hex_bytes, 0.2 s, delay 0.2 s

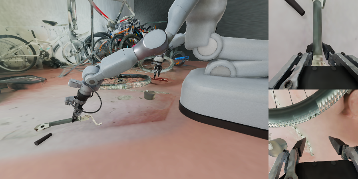R 230 320 1272, -10 99 5, 66 3 76, 69. L -354 411 628, -46 89 -2, -37 -17 91, 26. Camera 457, 0 34 94, 100 0 0

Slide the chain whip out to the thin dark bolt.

8008008008008008005037FB8077FE800800800FFF
